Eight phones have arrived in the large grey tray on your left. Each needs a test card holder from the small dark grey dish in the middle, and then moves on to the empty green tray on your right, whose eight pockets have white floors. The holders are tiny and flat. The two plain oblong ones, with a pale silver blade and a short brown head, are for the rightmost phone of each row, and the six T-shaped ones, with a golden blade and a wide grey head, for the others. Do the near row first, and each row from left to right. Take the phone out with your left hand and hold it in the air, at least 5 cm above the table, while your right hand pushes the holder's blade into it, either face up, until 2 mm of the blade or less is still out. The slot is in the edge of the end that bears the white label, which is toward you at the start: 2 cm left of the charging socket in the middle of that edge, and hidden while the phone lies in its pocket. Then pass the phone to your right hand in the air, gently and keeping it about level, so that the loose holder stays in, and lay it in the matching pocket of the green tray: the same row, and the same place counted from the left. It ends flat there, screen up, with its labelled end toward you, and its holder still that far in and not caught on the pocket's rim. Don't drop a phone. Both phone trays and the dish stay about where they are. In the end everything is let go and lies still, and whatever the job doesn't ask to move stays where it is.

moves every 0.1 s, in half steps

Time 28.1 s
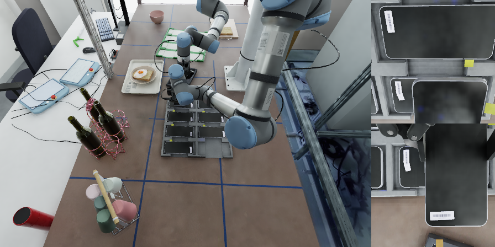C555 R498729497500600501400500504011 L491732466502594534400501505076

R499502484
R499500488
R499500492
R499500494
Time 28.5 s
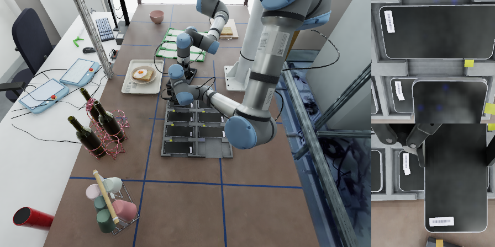C555 R497729496500600501400500504011 L491732466502594534400501505076

hold
hold
hold
hold
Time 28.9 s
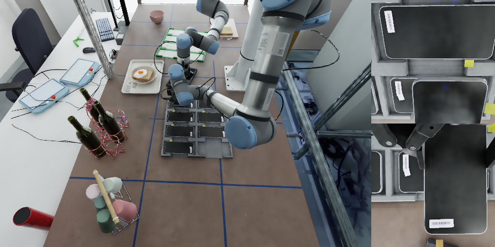C555 R497729495500600501400500504011 L491732466502594534400501505076

hold
R500500500
R502502496
R501502494
R501500492
R499500490
R499500490
R499500490
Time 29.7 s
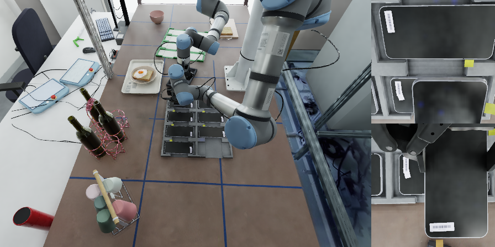C555 R497729494500600501400500504011 L491732466502594534400501505076

R499500490
R499500492
R499500494
hold
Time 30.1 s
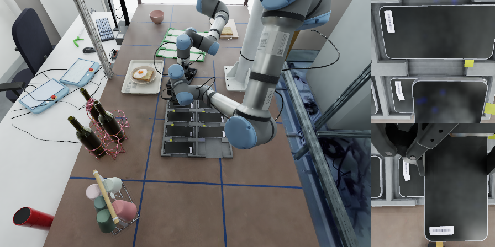C555 R497729493500600501400500504011 L491732466502594534400501505076

hold
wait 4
R500500496
R499500492
R501500488
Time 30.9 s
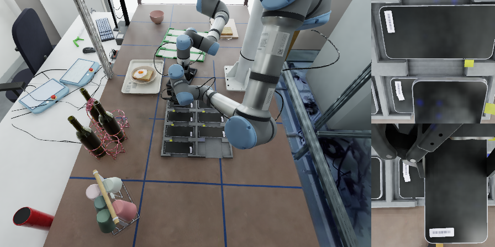C555 R497729492500600501400500504011 L491732466502594534400501505076

R501500484
R501500488
R499500492
R500500496
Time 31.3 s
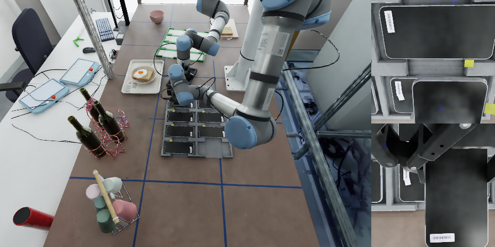C555 R497729491500600501400500504011 L491732466502594534400501505076

hold
R500500498500500500540
R500500498500500500540
R500500500500500500540
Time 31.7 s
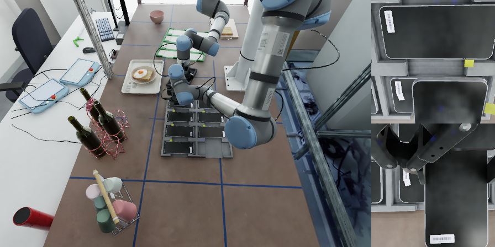C555 R497729491500600501400500504018 L491732466502594534400501505076

R500500500500500500540
R499500510498500500540
R500500518496500500540
R496502520482500500536
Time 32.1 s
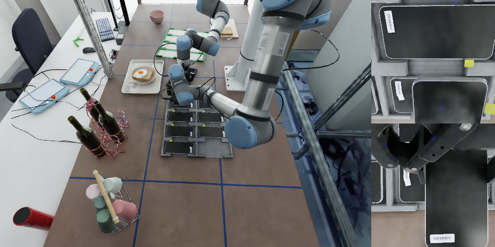C555 R497729491499600500400499504052 L491732466502594534400501505076

R490506521468500501536
R482508518450500501525
R475510514434500500510
R475508512430500501500
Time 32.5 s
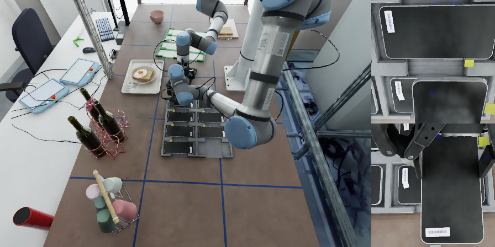C555 R496731492499599486400499504088 L491732466502594534400501505076

R475506510432500500500
R481502510444500501500
R485502509458500500500
R491502509474500500500
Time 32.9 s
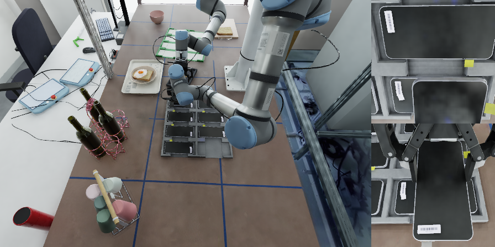C555 R493731493498591458400500504088 L491732466502594534400501505076

R493504509484500499500
R495502509492500499500
R497502506
R497502506
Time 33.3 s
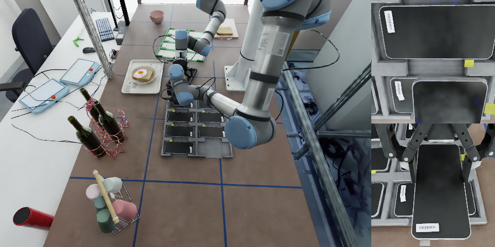C555 R493731493498588453400500504088 L491732466502594534400501505076

R497502506
R497502506
R498500504
hold
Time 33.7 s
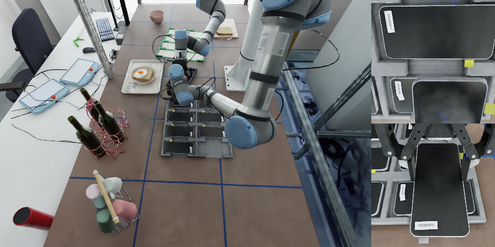C555 R493732494499588453400501504088 L491732466502594534400501505076

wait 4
R501498484
R499498470
R498498432500500498500
R497498400
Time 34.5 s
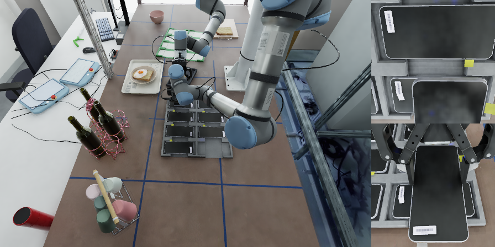C555 R492731491499589453400501504088 L491732466502594534400501505076

R497498386
R497498382
R499498402
R499500422
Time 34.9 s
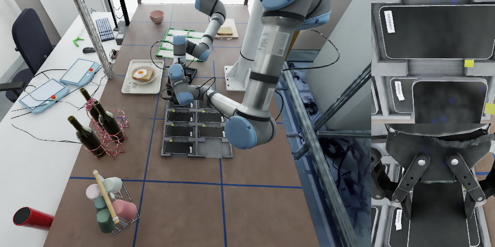C555 R491731478500589453400502504088 L491732466502594534400501505076

R501500448
R501500468
R502500482
R503500488
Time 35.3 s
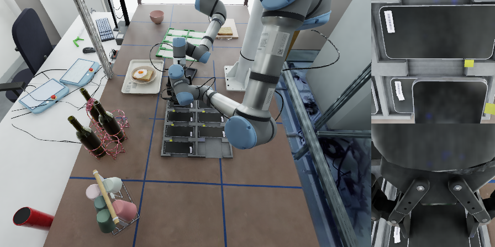C555 R491731474500589454400502504088 L491732466502594534400501505076

R503500492500500500460
R501500494500500500460
R502500496500500500460
hold
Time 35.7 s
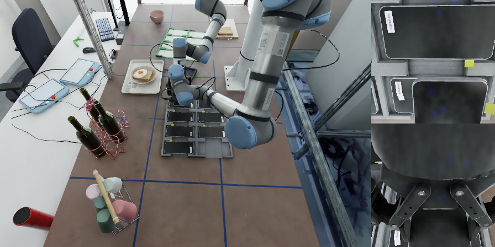C555 R492731473500589454400502504076 L491732466502594534400501505076

R500500500500500500460
R500500500500500500460
R500500500500500500460
L500498502500500500514
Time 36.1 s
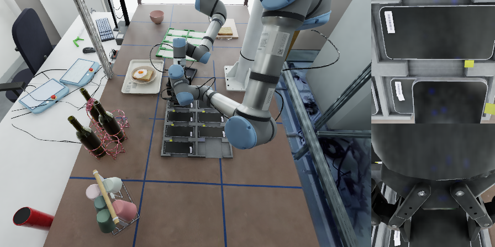C555 R492731472500589454400502504076 L491732466502594534400501505076

L500498502500500500512
L500498502500500500512
L500498502500500500512
L500484496500500500510
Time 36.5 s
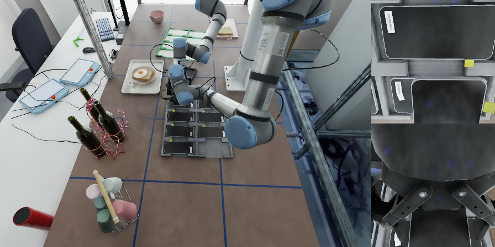C555 R492731472500589454400502504076 L491732466502594534400501505088

L499472492
R501500512500504500490 L506448473500506500500
R502500522500508500490 L514430457500512500500
R509502549500520500490 L540440434500534500500
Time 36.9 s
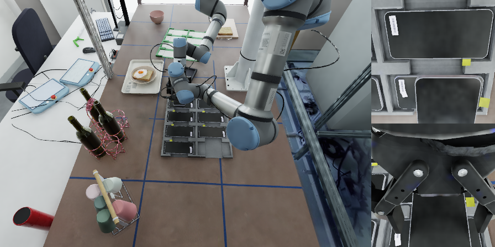C555 R492731473499588453400502505076 L491728464503594534400501506088

R515506575500530500490 L565458418500552500500
R525506612500544500490 L593480399500574500500
R529506642500556500490 L614498385498590500500
R536506671500568500490 L629508375498602500500
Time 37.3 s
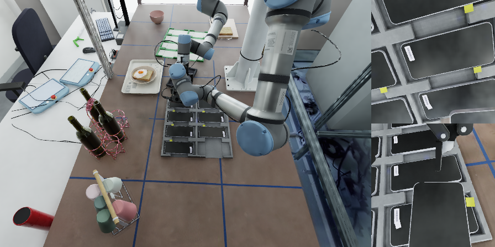C555 R494732482493588454402502519076 L499723454510594532404501529088

R540506691500576502490 L638514369498608500500
R543506703500582502490 L642516366500612500500
R544506711500584502490 L646518364500614500500
R544506715500586502490 L646518364500614500500
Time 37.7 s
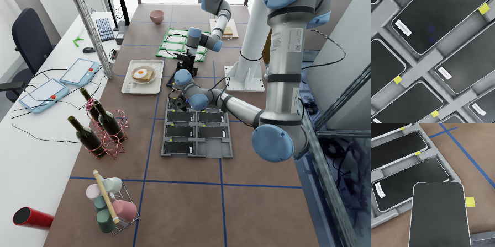C555 R499733508476588460415501553076 L518725437524594522431500573088

R544506717500586502490 L646518362500614500500
R544504717500586502490 L638518369500610500500
R544504717500586502490 L633516373500606500500
R546504717500586502490 L614514389500592500500
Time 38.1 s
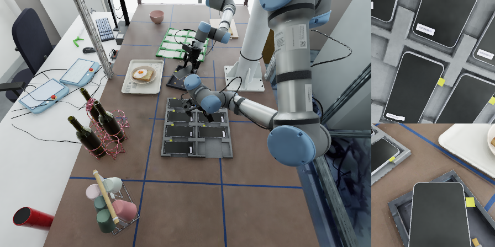C555 R504734534463588471439501579076 L535727421531595509471500596088

R546504717500586502490 L599512402500580500500
R546504717500586502490 L575510425500560500500
R546504717500586502490 L557506444498546500500
R544504711500584502490 L537504464498528500500
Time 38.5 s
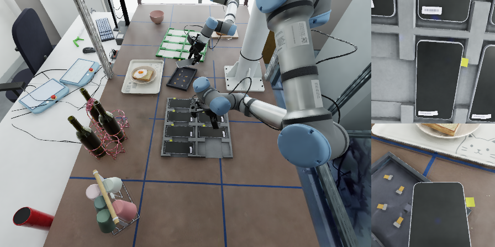C555 R510735560455588486472500596076 L545728411532595500499500600088

R543504705500582502490 L522502478498518500500
R540508687502574502490 L513502487500508500500
R536510669502566502490 L507502491
R531518640502554502490 L504502496
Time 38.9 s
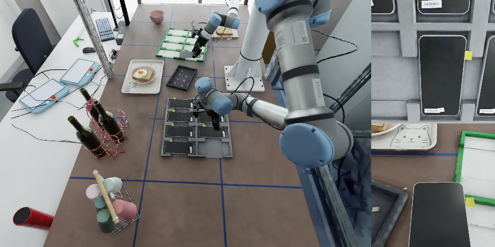C555 R514735580453588500500500600076 L546729410532595498504501600088

R525526616500544500490
R518530581500532500490
R511530553500520500490
R507524531500512500490
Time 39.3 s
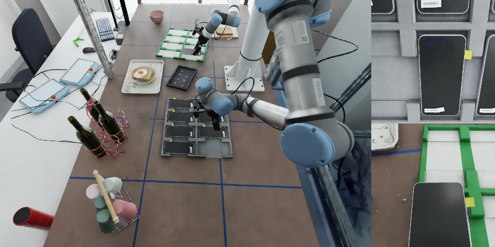C555 R517739593453588509518500598076 L547729409532595499504500600088

R504518518502506500490
R501512510
R501506506
R500504504
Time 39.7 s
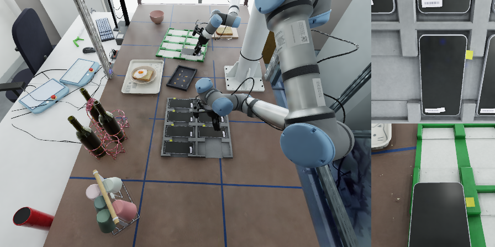C555 R517740594454588510520500598076 L547729409532595499504500600088

R500502504
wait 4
R502508502 L492512501
R502516502498500502490 L484526501
R504532504 L464560501
R506544503496500502490 L448592503
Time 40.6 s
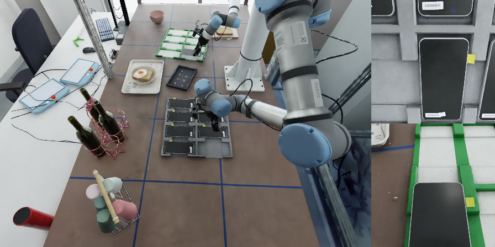C555 R518742595453588510520499598076 L545732409532595498504501600088

R506546501 L450606503
R504542502 L458612502500502502500
R502534500 L472594503
R502526500 L484578501
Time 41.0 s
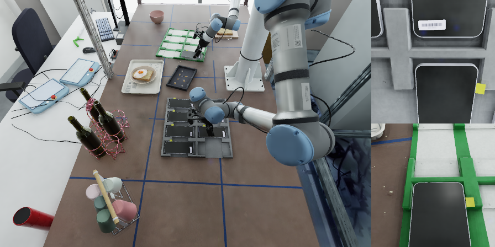C555 R518748596453588509520500598076 L540745409532595498504501600088

R500518498 L492552503
R500510496 L496532502
R500506496 L498518502
R500502496 L498508500
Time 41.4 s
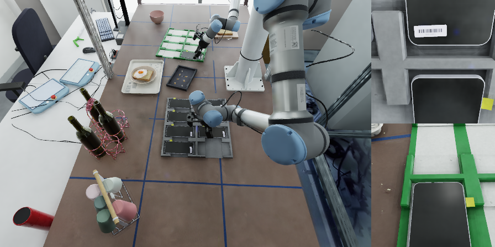C555 R518749596453588509520500598076 L539750409531595498504501600088

R500500496498498502514 L498504500500500500460
R500500496498498502512 L500500500500500500460
R500500498498500500512 L500498500500500500460
R500500500500500500512
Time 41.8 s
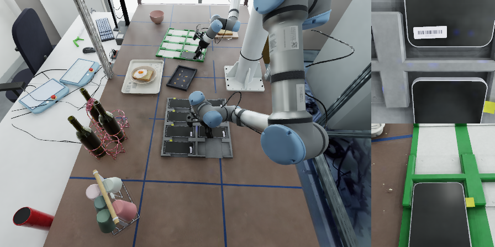C555 R518749595452587508520501598082 L539750409531595498504501600076

R500500500500500500511 L500498500500500500460
L500498500500500500460
L500498500500500500460
R500488502 L500486500
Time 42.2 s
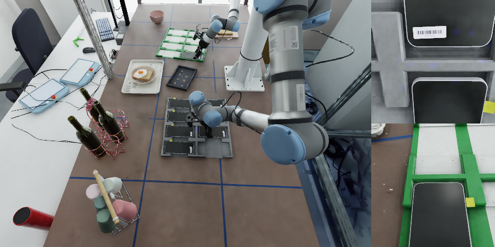C555 R518749595452587508520501598088 L539750410531595498504501600076

R500474502 L500474500
R498442496500496498500 L500438500500498500490
R495410488500492496500 L498408502
R483408465499478490500 L486396517500484500490
